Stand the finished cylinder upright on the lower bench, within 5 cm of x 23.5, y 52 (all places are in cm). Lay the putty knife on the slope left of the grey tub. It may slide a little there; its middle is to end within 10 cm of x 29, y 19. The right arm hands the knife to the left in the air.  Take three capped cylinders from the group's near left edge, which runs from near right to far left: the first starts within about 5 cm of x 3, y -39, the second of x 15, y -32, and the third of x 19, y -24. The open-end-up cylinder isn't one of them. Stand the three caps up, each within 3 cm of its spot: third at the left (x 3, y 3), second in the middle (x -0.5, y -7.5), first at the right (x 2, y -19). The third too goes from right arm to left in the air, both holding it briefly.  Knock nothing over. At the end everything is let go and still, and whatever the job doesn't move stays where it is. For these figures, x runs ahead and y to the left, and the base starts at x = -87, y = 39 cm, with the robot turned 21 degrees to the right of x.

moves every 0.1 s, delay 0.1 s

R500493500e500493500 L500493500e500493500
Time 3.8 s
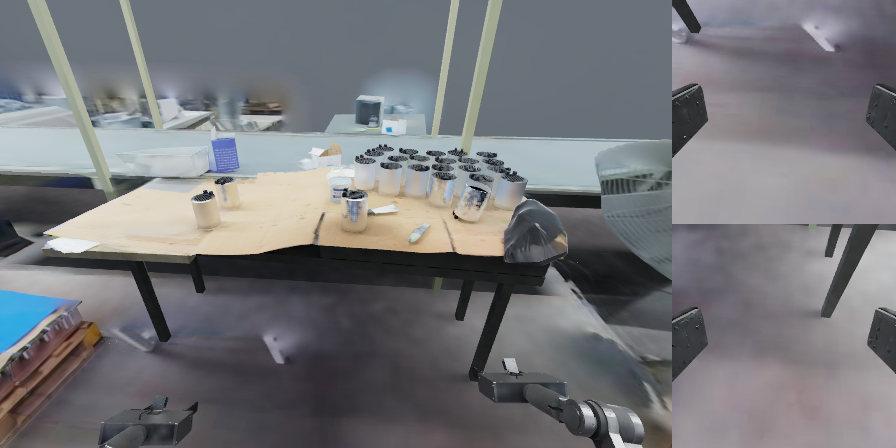C530 R608701393501566575600499499094e610659256 L391716379499568573600503499094e387662242 E500530

R500488500e501486500 L497484500e499486499
R500484500e501484501 L497480500e499484499
R500486500e500481500 L496482500e499481499
R500485499e500480500 L497480500e499480499
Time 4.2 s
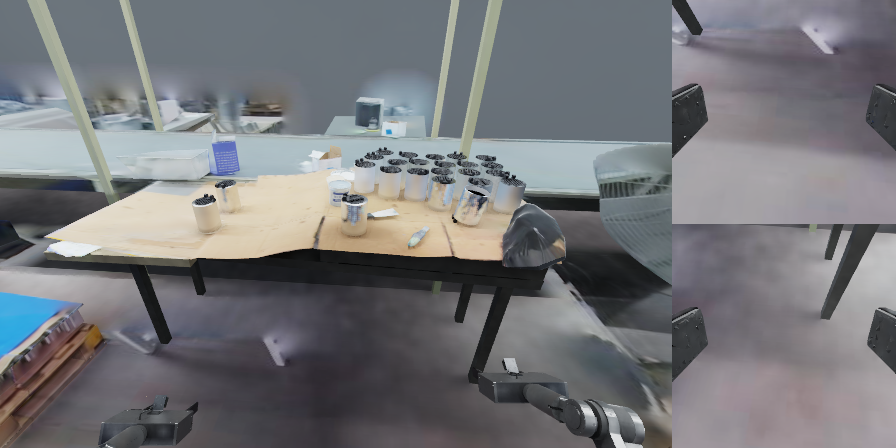C530 R611699392500567575600499501094e617659254 L395714374497569573600503501094e394661237 E500530

R500485500e500482500 L497480500e499482499
R500485500e500482501 L496481500e499482499
R500484500e501482500 L497480500e499482499
R500484500e501482500 L497480500e499482499
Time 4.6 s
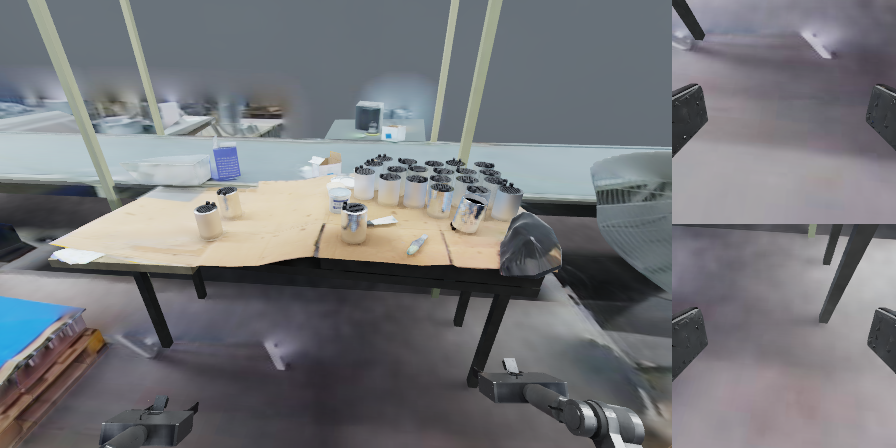C530 R609701388501566575600499499094e612661251 L393717374499569573600503499094e388663238 E500530

R500485500e500482500 L497481500e499482499
R500485500e500482500 L496481500e499482499
R500484499e501482500 L497480500e499482499
R500484499e501483500 L497480500e499483499
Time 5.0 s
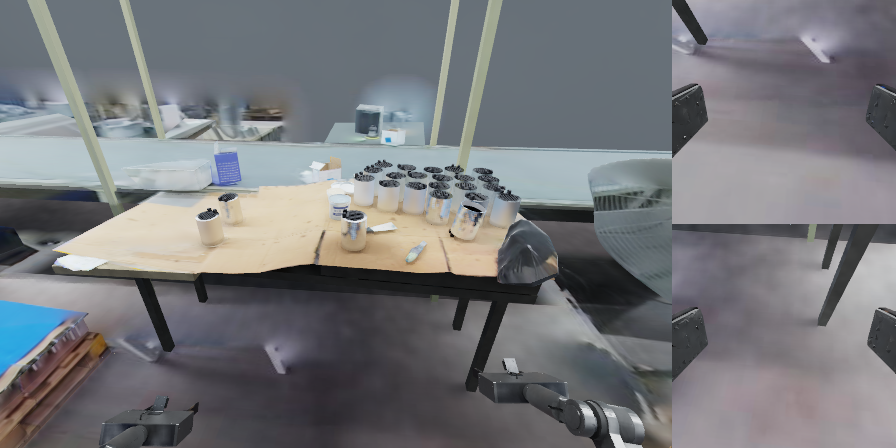C531 R608703390501566575600499500094e612662253 L392718374498569573600503500094e388664238 E500530

R500485500e501483501 L497480500e499483499
R500486500e500482501 L497481500e499482499
R500485500e500482501 L496481500e499482499
R500484500e501482501 L497480500e499482499
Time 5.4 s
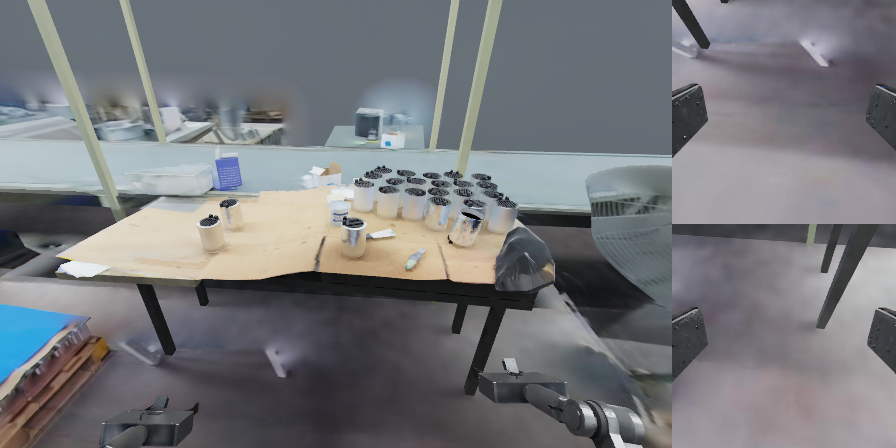C530 R613699389500566575600499501094e617658251 L396714372498569573600503500094e394660235 E500530

R500484500e501482501 L497480500e500482499
R500484500e500482501 L497480500e500482499
R500485500e500482500 L497481500e499482499
R500485500e501482500 L497481500e499482499
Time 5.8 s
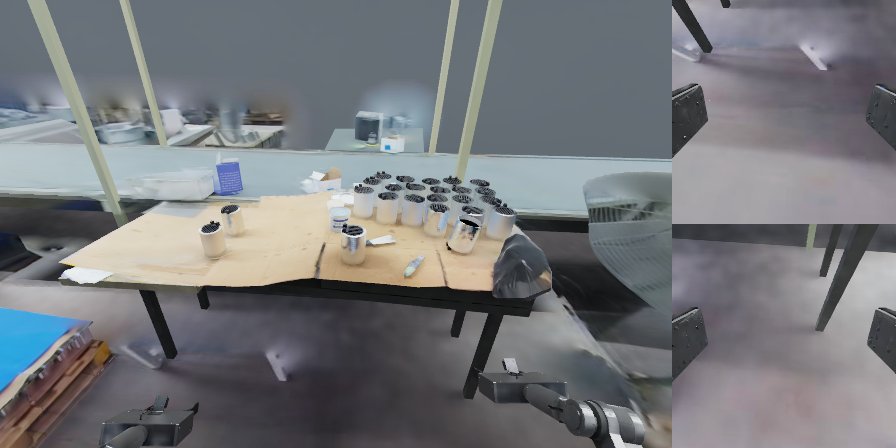C530 R610698387502566575600499499094e612658250 L394714374499569573600503498094e389660237 E500530

R500485500e501482500 L496480500e499482499
R500484500e500482501 L496480500e499482499
R500484500e500482500 L497480500e499482499
R500485500e501482500 L497481500e499482499
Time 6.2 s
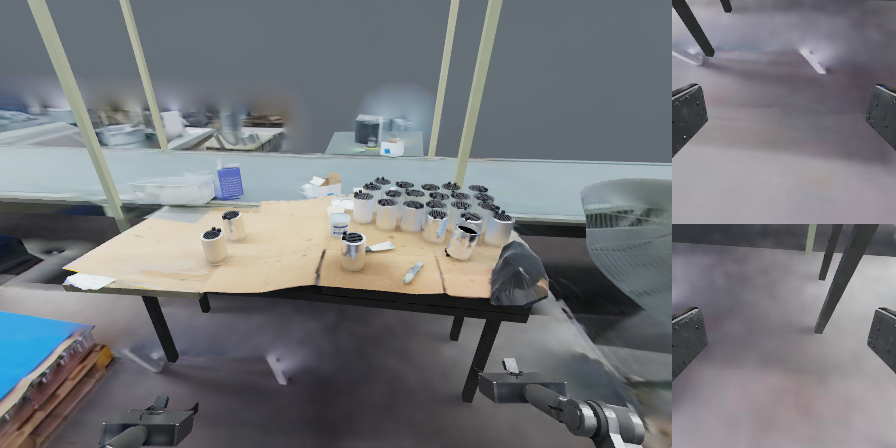C531 R609701391501566575600499499094e612660254 L392716377499569573600503499094e388662240 E500530

R500485500e501483500 L497481500e499483499
R500484500e500483500 L497480500e499483499
R500485499e500482500 L497480500e499482499
R500485499e501482500 L496480500e499482499
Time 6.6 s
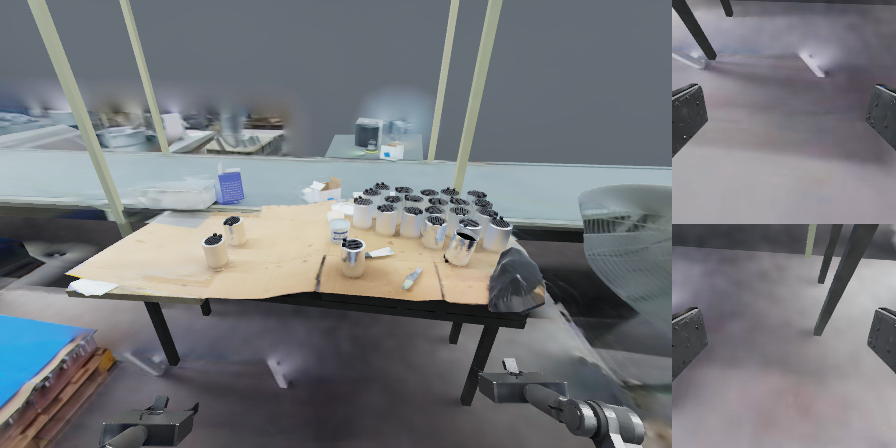C531 R609702390501566575600499499094e612662252 L393718376499569573600503499094e389664239 E500530

R500484500e501482501 L496480500e499482499
R500485500e501482501 L497481500e499482499
R500485500e500482501 L497481500e499482499
R500484500e500482501 L497480500e499482499
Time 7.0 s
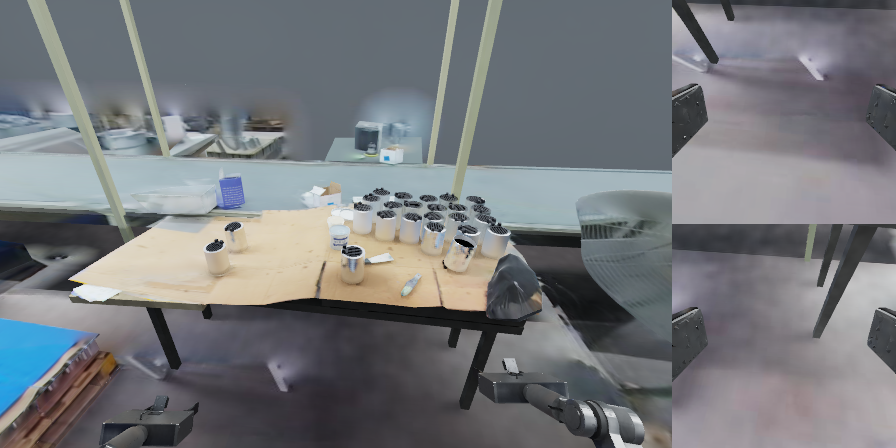C530 R613700391501566575600499500094e616659254 L397715376498569573600503500094e393662239 E500530

R500484500e501482501 L496480500e499482499
R500485500e501482500 L497481500e499482499
R500485500e500482500 L497481500e499482499
R500484500e500482501 L497480500e499482499
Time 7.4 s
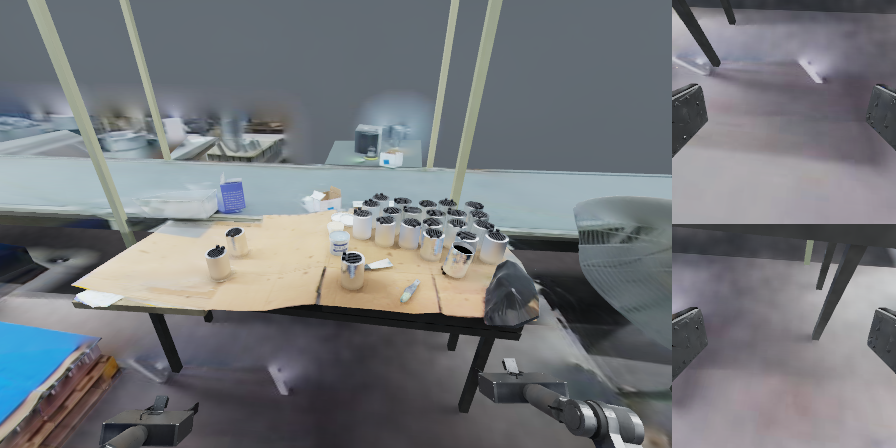C532 R606711389501566575600499500094e610670251 L390726374499569573600503499094e386672237 E500530

R500484500e501482500 L497480500e499482499
R500485500e501482500 L497480500e499483499
R500485499e500483500 L496480500e499483499
R500485499e500482500 L496481500e499482499
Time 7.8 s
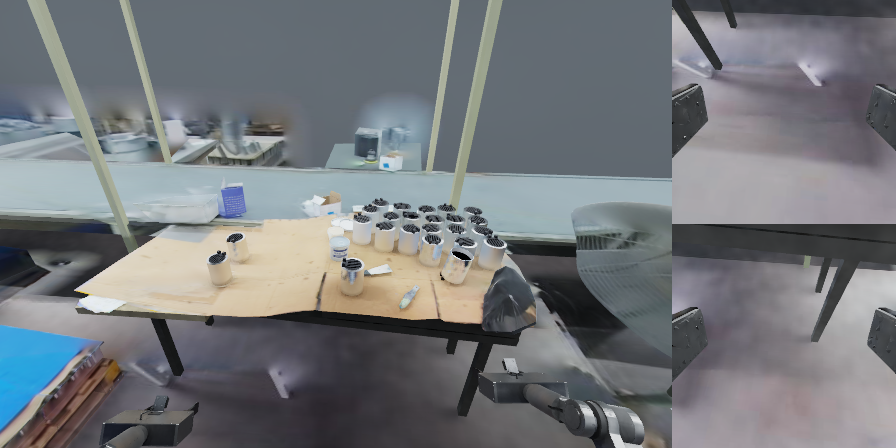C531 R610703389500566575600499501094e615662252 L394718372498569573600503500094e392664236 E500530

R500485500e501482501 L497481500e499482499
R500484500e501482501 L497480500e499482499
R501484500e500482501 L497480500e499482500
R500485500e500482501 L497480500e500482499
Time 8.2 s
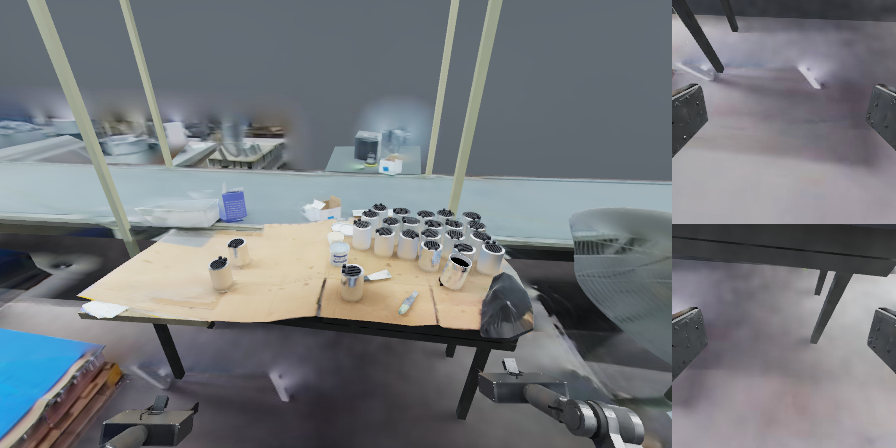C530 R609703392501566575600499500094e613662254 L393718376498569573600503500094e390664239 E500530

R499485500e501482501 L497481500e499482499
R500484500e501482501 L498481500e499482500
R500484500e500482501 L498481500e500482500
R500485500e500482501 L498481500e500483500
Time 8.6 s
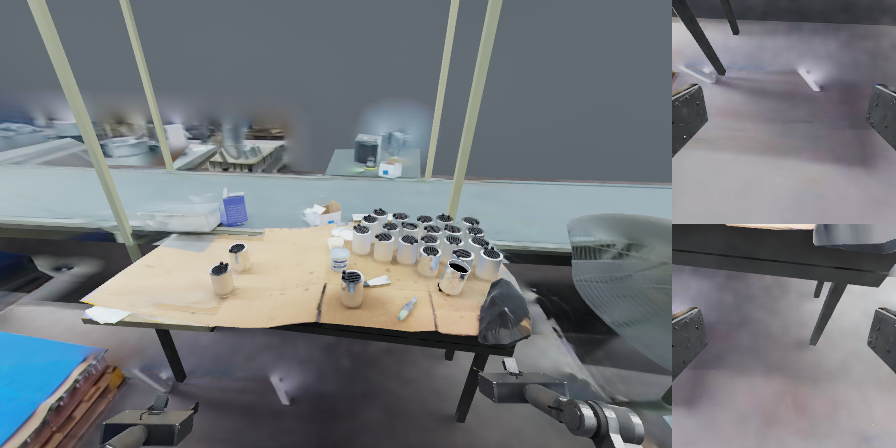C530 R606699393500566575600499500094e609658256 L389714377498569573600503500094e386660241 E500530

R500485500e501483501 L498481500e499483500
R500485500e501482500 L498481500e499482500
R500489500e500486500 L498486500e500486500
R500495499e500493500 L498492500e500493500
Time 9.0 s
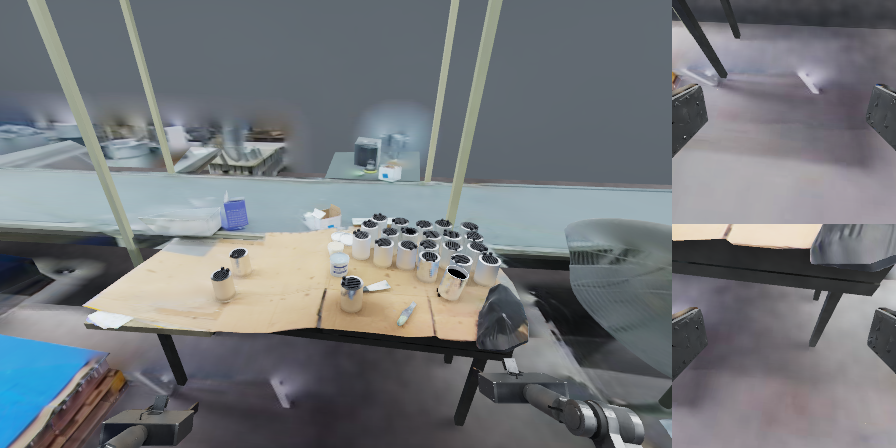C530 R609703391500566575600499500094e614662254 L393717375498569573600503500094e390664238 E500530

Re500497500 L498497500e499497500
R500502500e500497500 L498498500e499497500
R500502500e501497501 L498498500e500497500
Re501497500 L498498500e500497500
L498499500
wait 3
E500590
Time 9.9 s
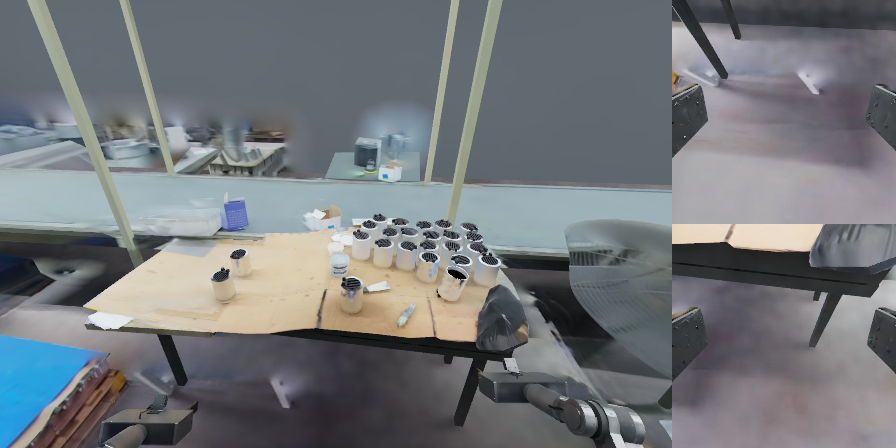C530 R609703391500567575600499500094e614662254 L393717375498568573600503500094e390664238 E500532

E500590
E500544
E500509
hold
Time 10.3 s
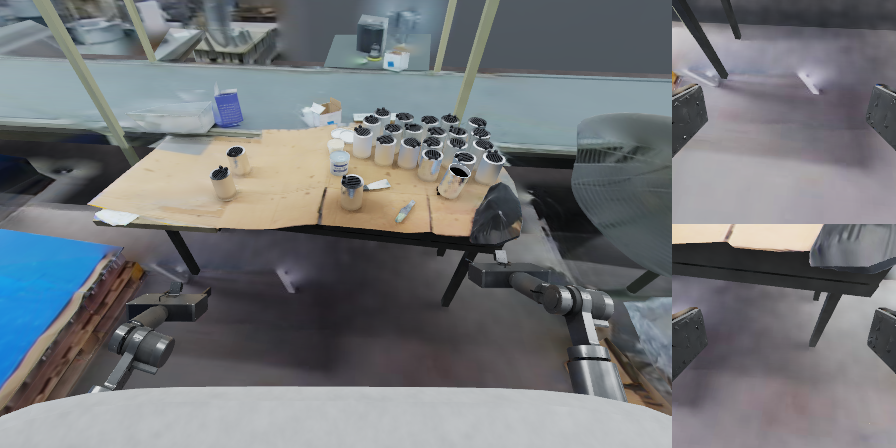C549 R610697386501567575600499499094e613657249 L394712371498569573600503500094e390659235 E500548

hold
R498497497499499500500 L508496497500504500500
R497495494499497499500 L516493494501508499500
R495492489498495499500 L530488487502515499500
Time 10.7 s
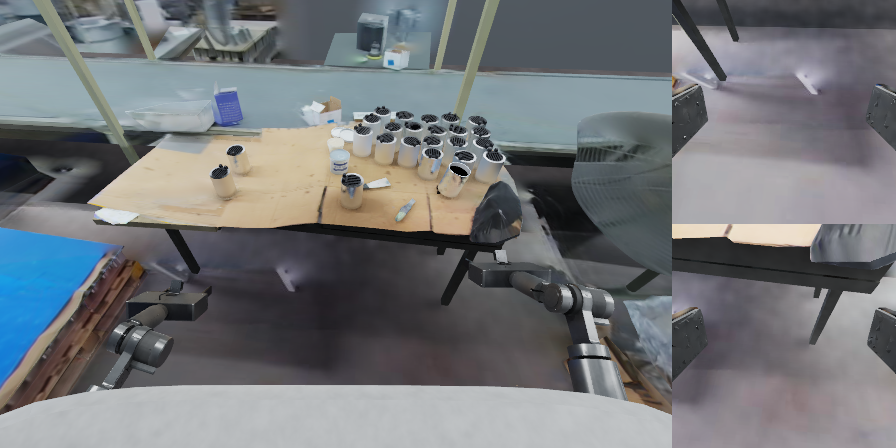C549 R611696385500567574600499501094e616656249 L397710370501568573600503496094e388657233 E500548

R493489485496493499500 L543484480503521498500
R490485479495490498500 L550481476503525498500
R488481474495488497500 L554481474503527498500
R487478471494487497500 L555480474503527498500
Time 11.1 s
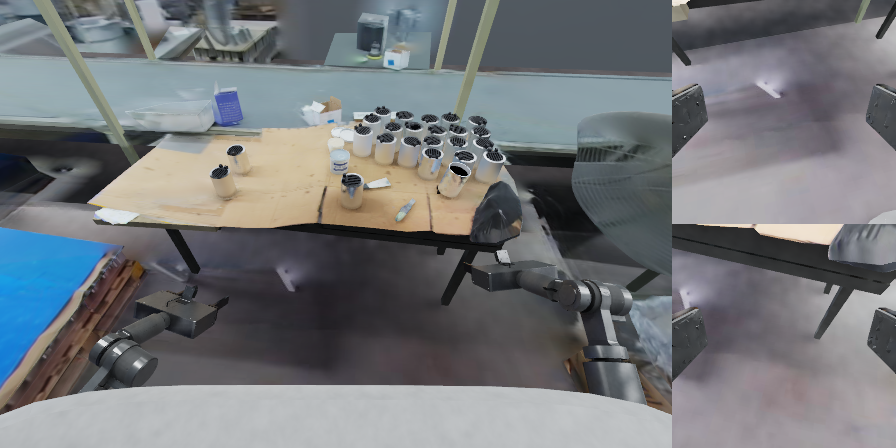C549 R607690378493572569599497513094e621655248 L416703362527564571593501463094e371653230 E500548

R486479469493487498500 L553479475504527498500
R486479469494486498500 L554479475504528497500
R486478470494486497500 L555479474503528498500e454469546
R486477469494487497500 L554479473502527497500
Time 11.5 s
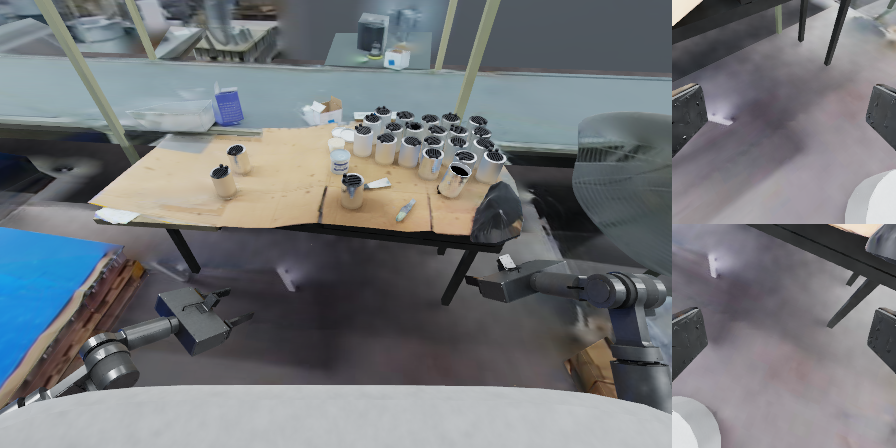C549 R601682364482579559594496534094e629653248 L441694350557559557570501428094e350643242 E500548

R486477469494486497500 L554478475501527496500
R486478470493486497500 L554478476501527496500
R486477469493486497500 L554477477501527496500
R487478472494487498500 L555476477500527496500
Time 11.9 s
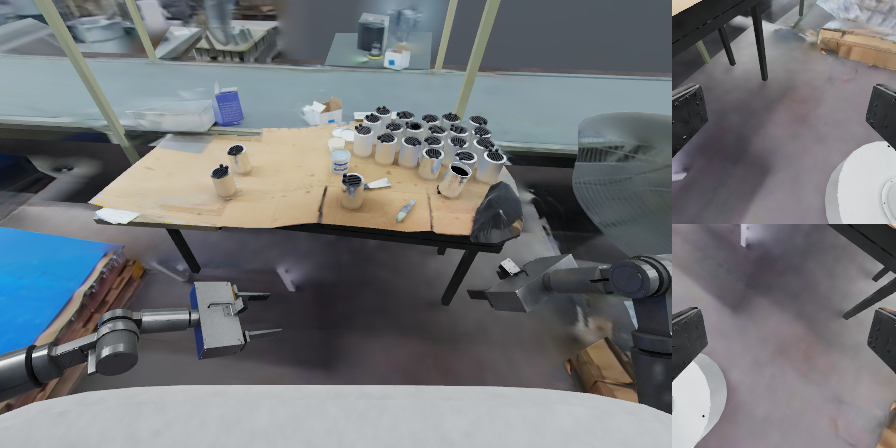C549 R594672350474585546585497553094e635650254 L466685338579554528534500406094e340629269 E500548

R487479473494488498500 L554475478500527496500
R490483478496490498500 L551476479500525496500
R492487482497492498500 L549478479499523495500e546517523
R495491488498494499500 L534484486499516497500e538523506
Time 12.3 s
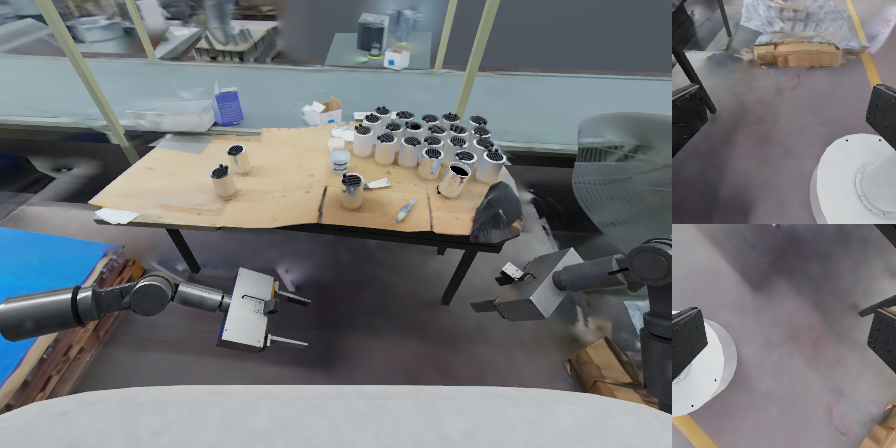C549 R589664340470589535575499567094e637647262 L488676328587549495494501400094e350621293 E500548

R496493493499496500500 L523489490499509498500
R498497496 L511495495500504499500
L503498499e504504498
Le502504496
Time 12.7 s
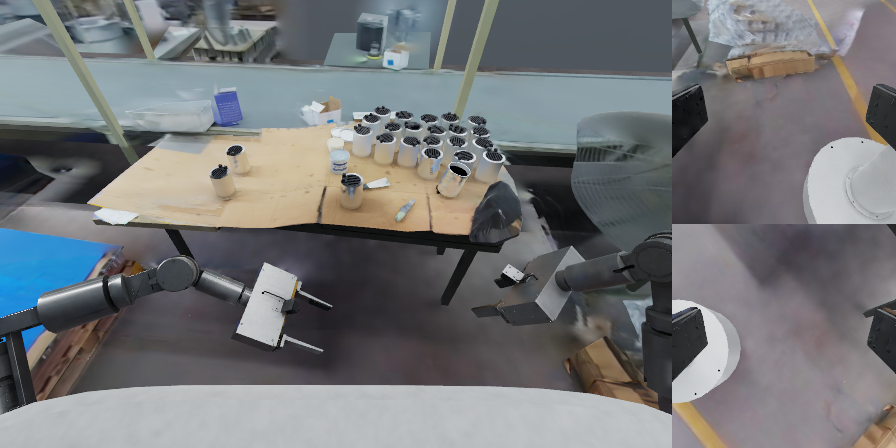C549 R588662337469590532571500570094e637646264 L496673324587547484482500402094e360626296 E500548

hold
hold
B505498501
B510496503
B514495504
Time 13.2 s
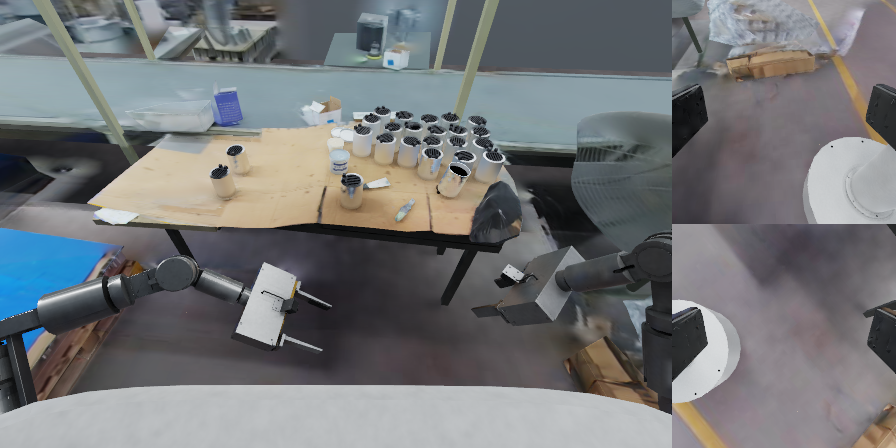C549 R588662337469590532571500570094e637646265 L496673324587547484482500402094e361627295 E500548

B517494505
B518493506
B518493506
B518493506
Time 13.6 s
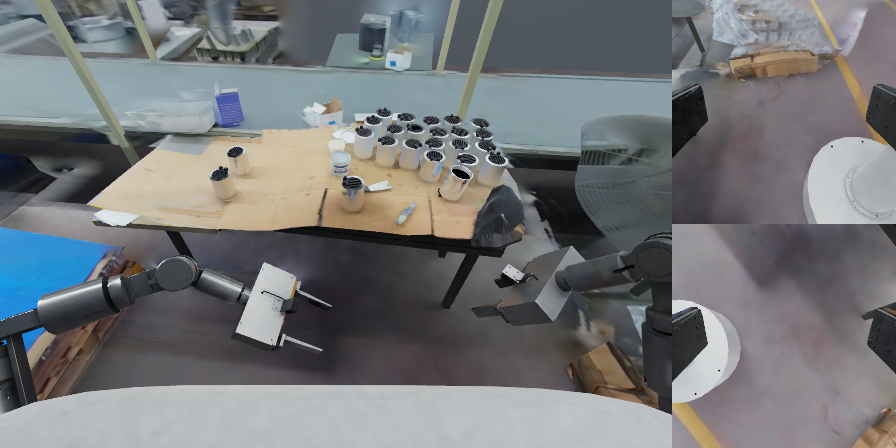C548 R578660340469590532572500570094e627643267 L486670327587547483481500402094e351625299 E500548

B518493506
B518493506
B518493506
B517493506
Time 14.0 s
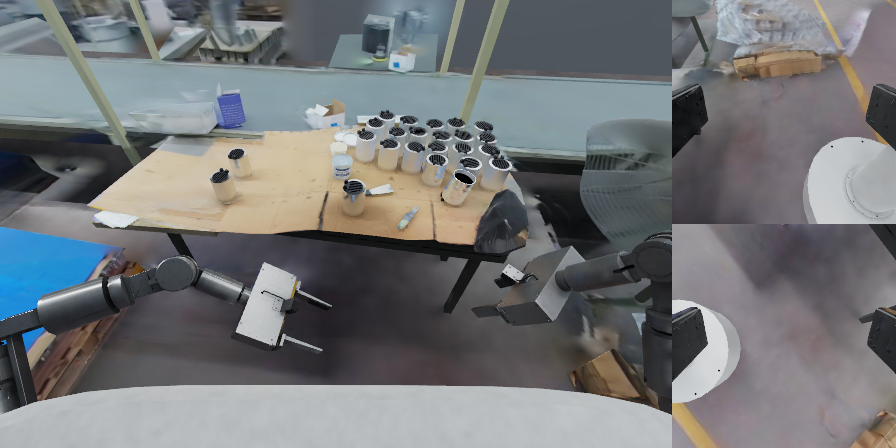C547 R583662343469590531570500571094e634646271 L492673329587547484482500402094e357627299 E500548

B517493506
B517493507
B518493507
B518493506
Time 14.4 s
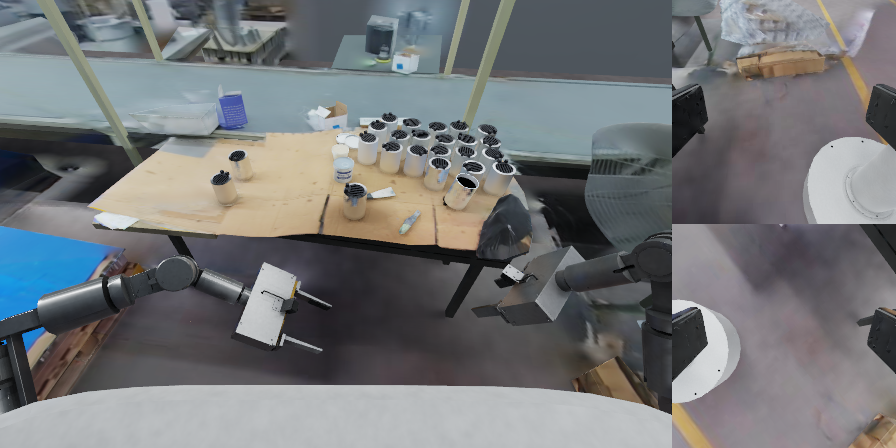C548 R584661344468590531570500572094e635644272 L493671329587547485483500401094e358625298 E500548

B518493506
B518493506
B518493506
B518493506
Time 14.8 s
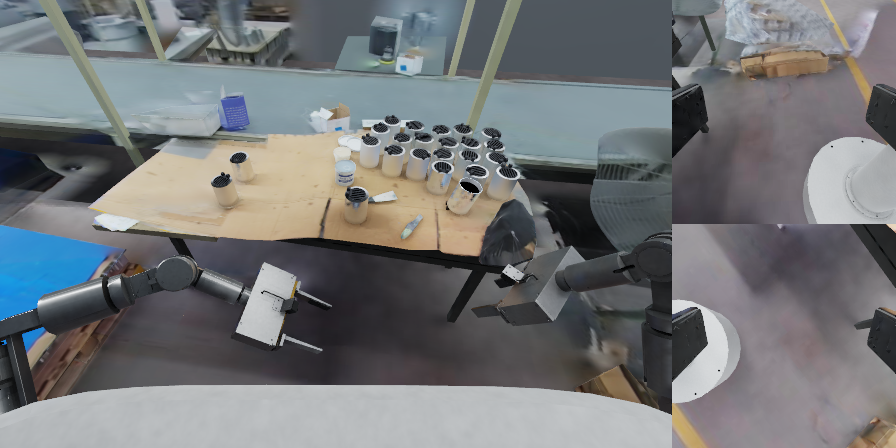C548 R587665340469590531571500571094e637648268 L495675327587547484482500402094e360630297 E500548

B518493506
B518493506
B517493506
B517493507
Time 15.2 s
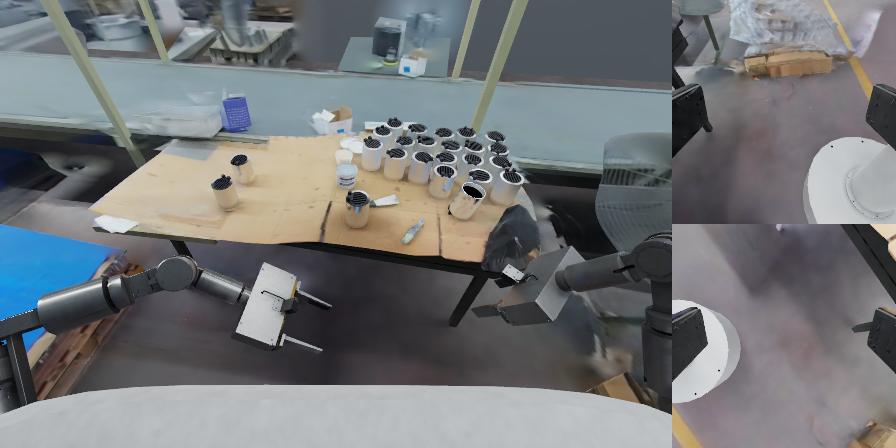C548 R584663343469590531571500571094e634647271 L492674329587547484482500402094e357628299 E500548

B517493507
B518493506
B518493506
B518493506
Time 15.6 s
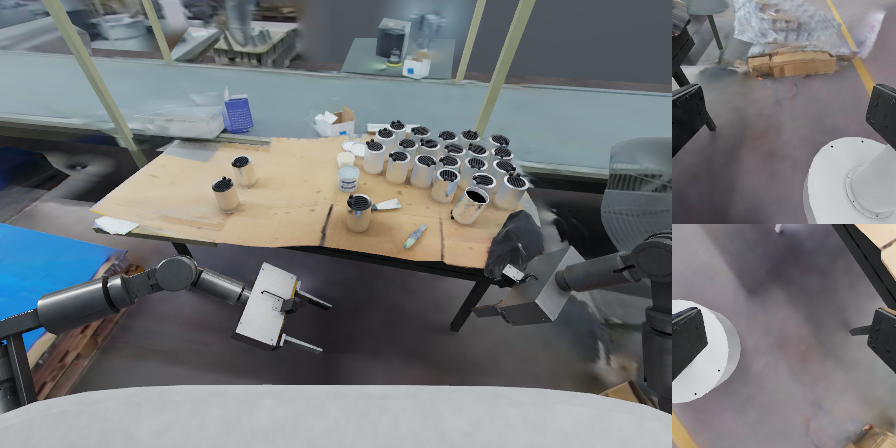C548 R586661342469590532571500571094e636645269 L494672328587547484482500402094e360626299 E500548

B518493506
B518493506
B518493506
B518493506
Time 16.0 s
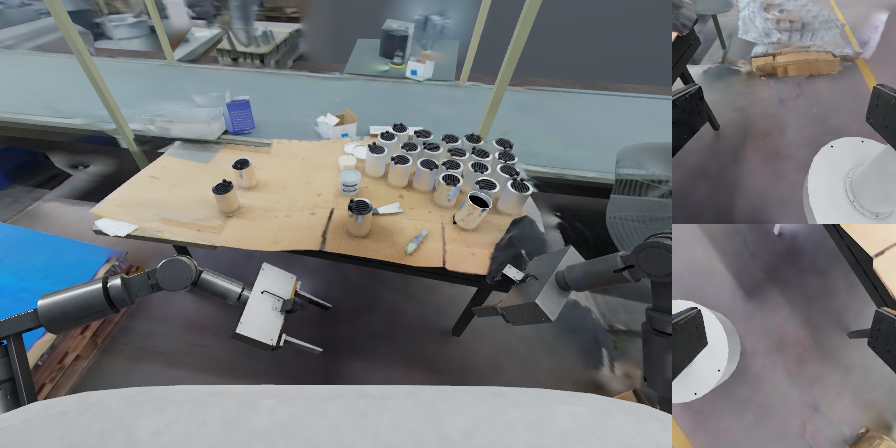C548 R584662340469590532571500570094e634646267 L492673327587547484482500402094e357627298 E500548

B518493506
B517493507
B517493507
B517493506
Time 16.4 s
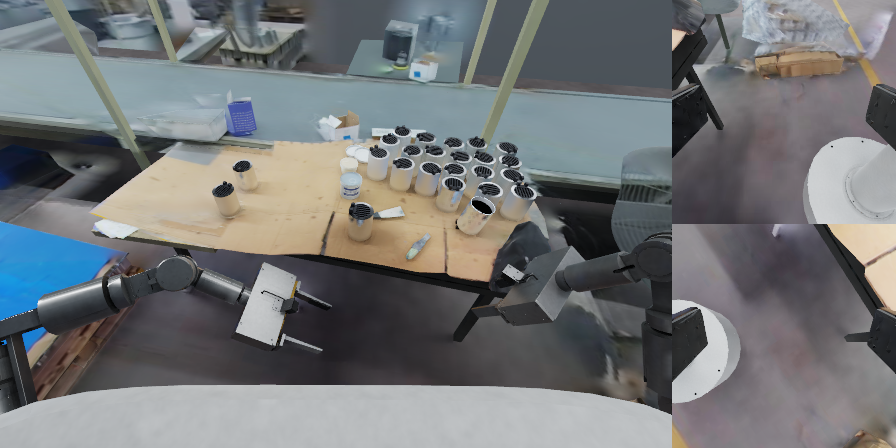C548 R582664338469590532571500570094e632648265 L490675325587547484482500402094e355629296 E500548

B518493506
B518493506
B518493506
B518493506
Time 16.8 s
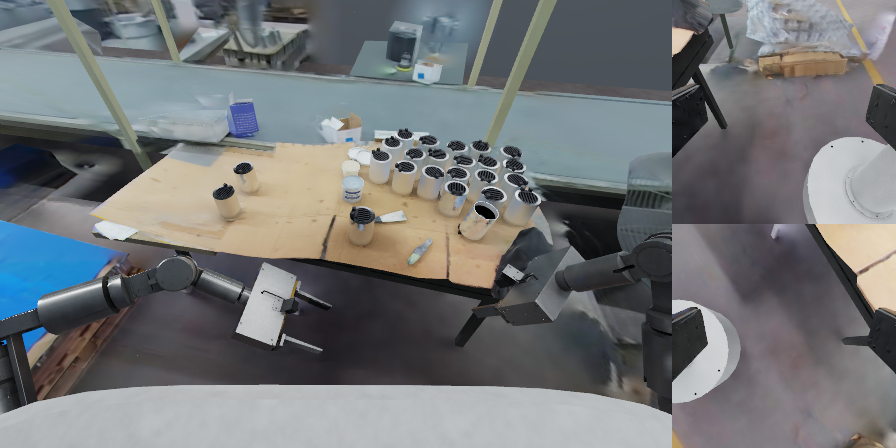C548 R586668342468590531570500571094e637652270 L494679327587547485483500401094e360633297 E500548

B518493506
B518493506
B518493507
B517492507
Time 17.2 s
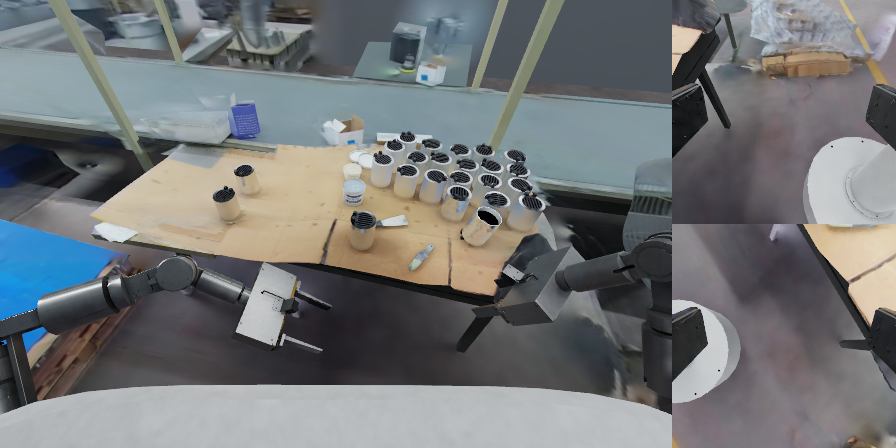C548 R582662341469590531571500571094e633646269 L490673327587547484482500402094e356627298 E500548

B517492506
B517493506
B518493506
B518493506
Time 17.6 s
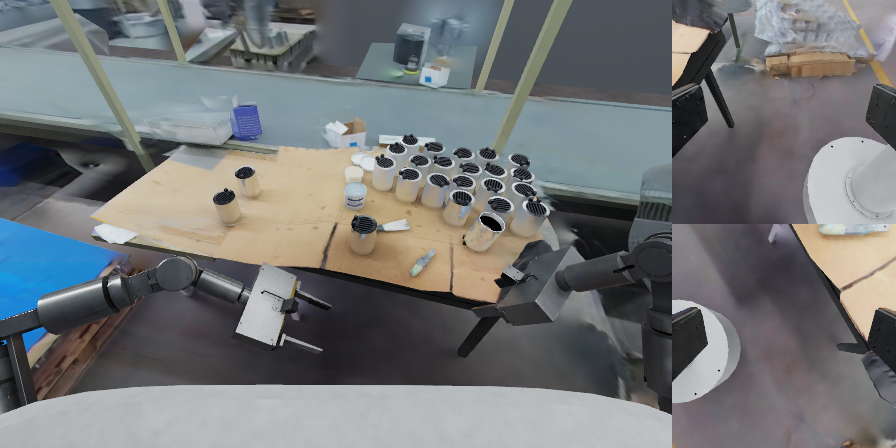C548 R589658340469590532571500570094e639641267 L498668327587547484482500402094e363622298 E500548

B518493506
B518493506
B518493507
B518493506
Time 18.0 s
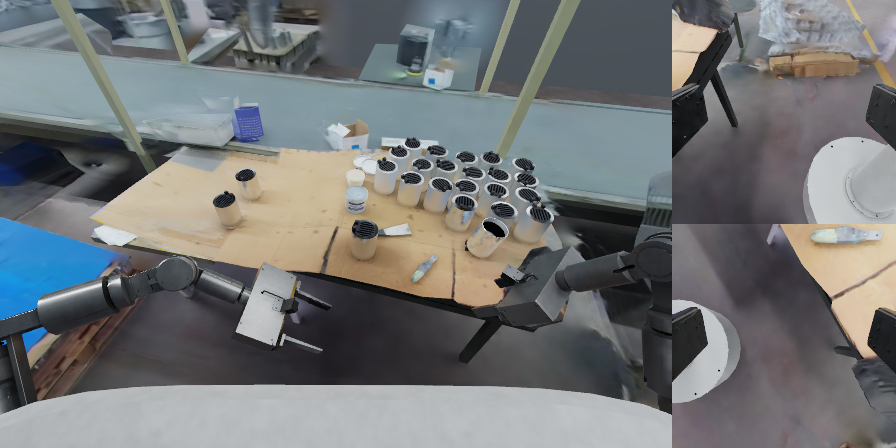C548 R584667336469590532571500571094e634651263 L492678322587547484482500402094e357632293 E500548

B518493506
B517493506
B517493507
B517493506
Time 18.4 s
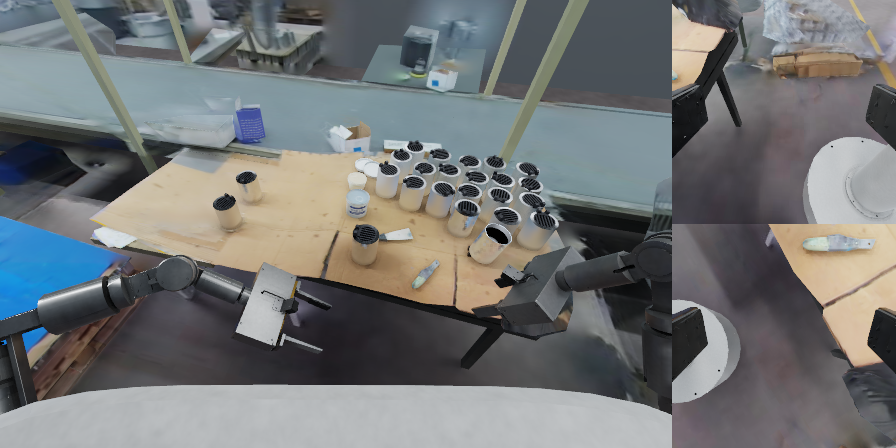C548 R585663340469590531570500571094e636647268 L493674326587547484482500402094e359628296 E500548

B518493506
B518493506
B518493506
B518492506
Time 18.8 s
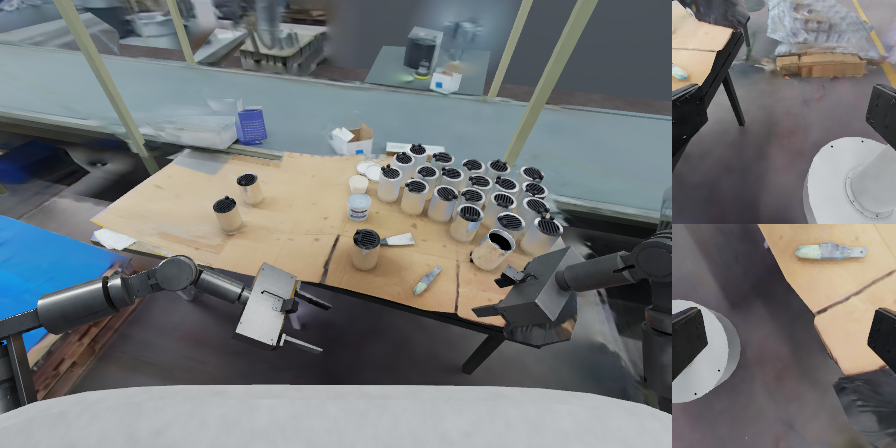C549 R585664339469590531570500571094e636648266 L494675325587547484482500402094e359629295 E500548

B518492506
B518493507
B518493507
B517493506
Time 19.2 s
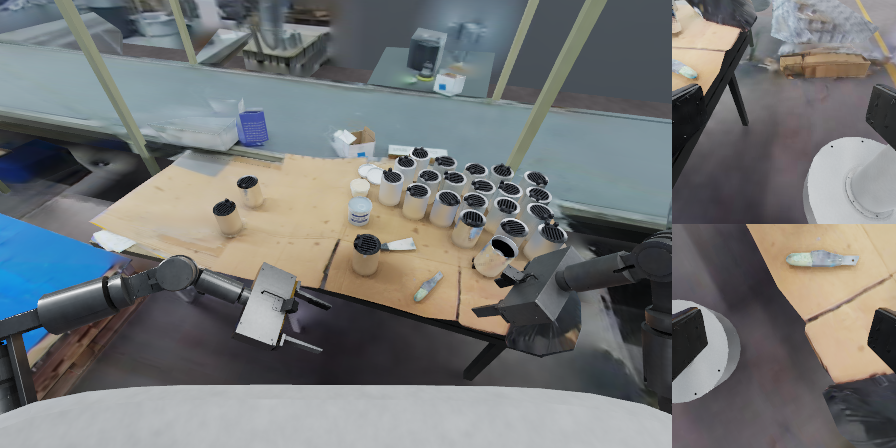C548 R587665339469590532571500571094e637648267 L495675326587547484482500402094e360630296 E500548

B517493506
B517493506
B518493506
B518493506
